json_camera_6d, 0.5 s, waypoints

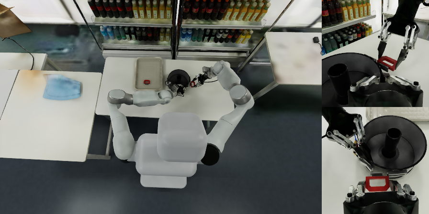R 274 -197 1362, -50 28 82, 0 -95 33, 56. L 223 -183 1354, 66 -36 66, 65 72 -25, 7. Camera 1303, -1 -32 -95
{"right": {"position": [0.274, -0.197, 1.362], "rotation": [-0.864, -0.166, -0.476, 0.002, -0.946, 0.325], "gripper": 0.056}, "left": {"position": [0.223, -0.183, 1.354], "rotation": [0.379, -0.593, -0.710, 0.649, 0.718, -0.254], "gripper": 0.007}}

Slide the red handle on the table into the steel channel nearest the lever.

{"right": {"position": [0.276, -0.210, 1.369], "rotation": [-0.863, -0.124, -0.490, -0.049, -0.944, 0.326], "gripper": 0.014}, "left": {"position": [0.223, -0.183, 1.355], "rotation": [0.380, -0.593, -0.710, 0.649, 0.718, -0.252], "gripper": 0.000}}
